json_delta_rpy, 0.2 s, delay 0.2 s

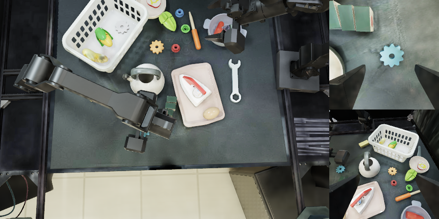R 53 -117 304, 12 76 -64, 99 -15 1, 86. L -175 87 71, 1 -1 -100, -97 25 -1, 74. Camera -314 19 961, 20 -1 -98, -5 -100 0

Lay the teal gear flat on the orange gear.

{"left": {"position": {"x": 1.6, "y": 0.4, "z": 2.2}}}
